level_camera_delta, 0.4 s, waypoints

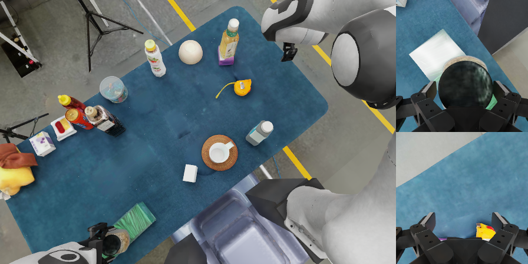R 328 805 507, 2 100 1, 12 0 -99, 85. L -292 829 -207, 34 94 2, 4 1 -100, 85. Camera 985, 0 98 21, 100 0 0

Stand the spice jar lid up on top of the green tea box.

R500500500500500500501 L483441496500500500501
